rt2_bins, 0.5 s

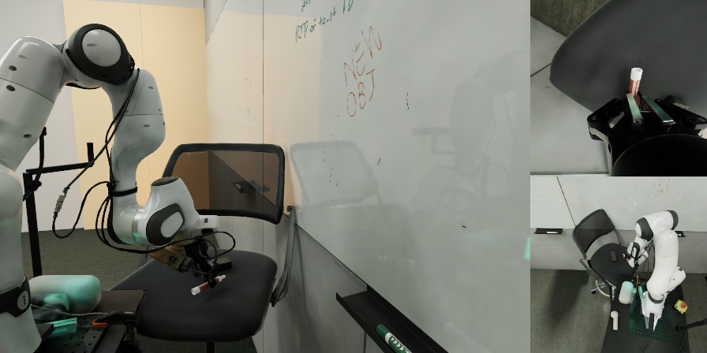R 380 305 34, 27 27 -92, -70 71 0, 18. Camera 499 -649 505, 4 99 -17, 100 -5 0

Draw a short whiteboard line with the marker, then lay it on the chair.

0 128 128 125 128 129 129 254
